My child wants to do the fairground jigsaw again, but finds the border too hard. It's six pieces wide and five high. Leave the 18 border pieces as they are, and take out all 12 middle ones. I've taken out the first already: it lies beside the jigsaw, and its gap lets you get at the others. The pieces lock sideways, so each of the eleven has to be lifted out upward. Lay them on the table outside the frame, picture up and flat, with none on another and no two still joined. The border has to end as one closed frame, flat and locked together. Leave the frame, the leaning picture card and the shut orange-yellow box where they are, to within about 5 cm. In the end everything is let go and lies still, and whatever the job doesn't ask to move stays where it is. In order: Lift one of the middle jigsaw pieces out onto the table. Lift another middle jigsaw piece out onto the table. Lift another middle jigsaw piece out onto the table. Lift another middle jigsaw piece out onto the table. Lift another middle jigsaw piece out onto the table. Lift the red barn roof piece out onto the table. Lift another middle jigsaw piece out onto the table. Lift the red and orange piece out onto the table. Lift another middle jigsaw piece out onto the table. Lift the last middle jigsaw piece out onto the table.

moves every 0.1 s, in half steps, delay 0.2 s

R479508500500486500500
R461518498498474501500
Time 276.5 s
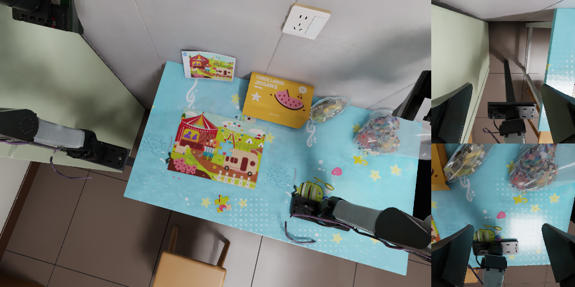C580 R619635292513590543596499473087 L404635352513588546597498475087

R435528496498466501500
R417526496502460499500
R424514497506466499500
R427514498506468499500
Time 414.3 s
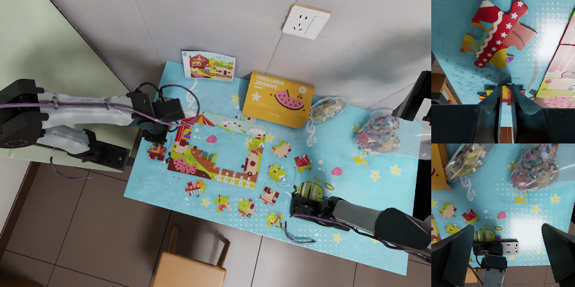C580 R618635292512590543596500474086 L451707289500600499597499478011

L497502504
L497502504
L497502504
L497502504
L497502504
L497502504
hold
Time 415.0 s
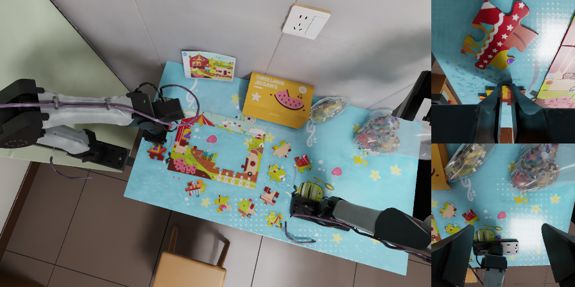C580 R618635292512590543596500474086 L451707289500600499597500477011

hold
hold
hold
hold
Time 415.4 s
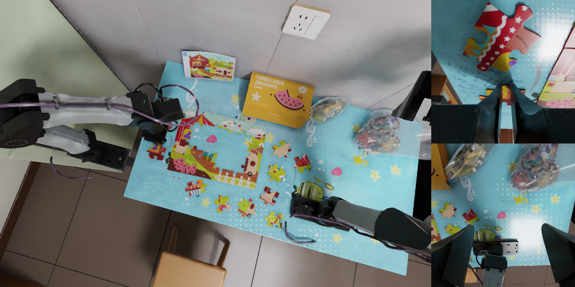C580 R618635292512590543596500474086 L451708289500600500597500477011

L503496501499500498519
L503492501501500497519
L513476502502500487514
L521458505507500478500
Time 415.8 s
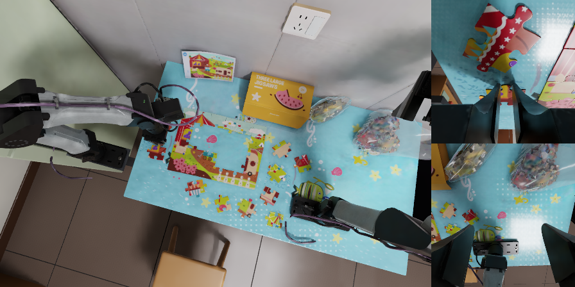C580 R618635292512590543596500474086 L451708289500600500597500477028

L538442500506500481500
L553436493502500490500
L574450486
L589464480497498504500
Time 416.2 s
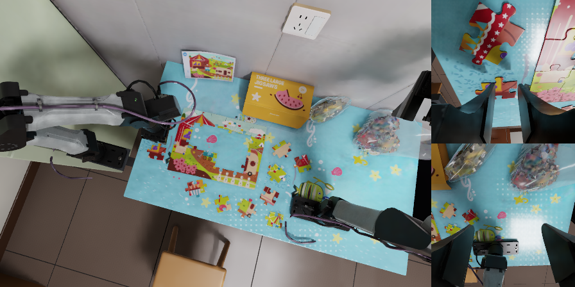C580 R618635292512590543596500474086 L455701290510599503597491477029

L578486477496496509500
L574496477495494512500
L578494477496492509500
L583494477497494508500
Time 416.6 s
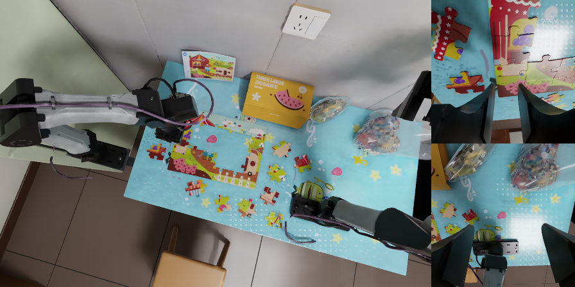C580 R618635292512590543596500474086 L471697288510599502597491476029

L584496476497494506500
L584500474497494508500
L577502475497494508500
L573504475497494511500
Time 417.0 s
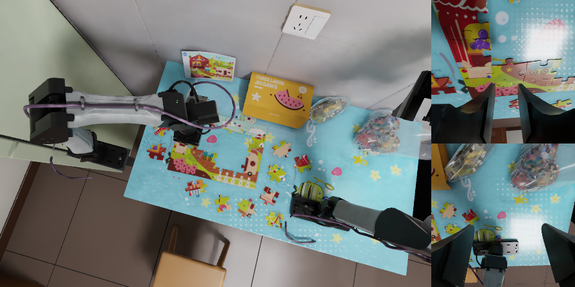C580 R618635292512590543596500474086 L484696286510599502597491476029

L562506476497496511500
L552506479497496511500
L528508481497496511500
L519514481497496511500
